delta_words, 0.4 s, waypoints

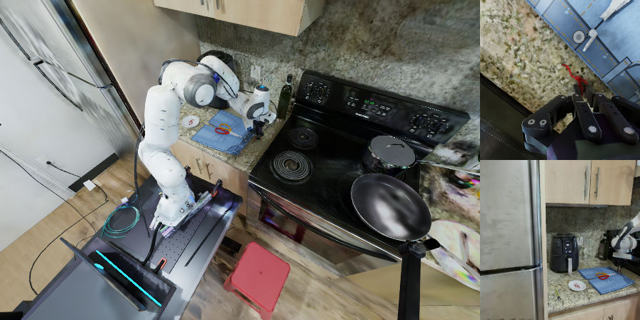R 108 865 843, 0 100 -1, -20 1 98, 16. Camera 881, -1 80 61, 100 1 0

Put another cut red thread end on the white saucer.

R down 2 tipaway 0 open 1
